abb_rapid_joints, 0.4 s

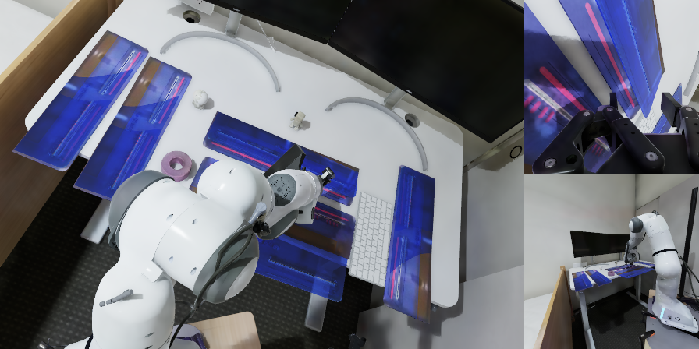R joints -6 18 -41 -137 13 196 96, 414 -520 66, 33 -65 -68, 38 -57 73, 53. Camera -10 -4 994, 42 -31 -85, -14 -95 28
MoveAbsJ [-6.2,18.5,-41.1,-137.3,13.1,196.5,95.7], vmax, fine, tool0;
g_MoveTo 53.5;

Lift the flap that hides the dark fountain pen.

MoveAbsJ [-19.3,11.3,-24.5,-144.6,-10.6,203.9,95.8], vmax, fine, tool0;
g_MoveTo 53.4;
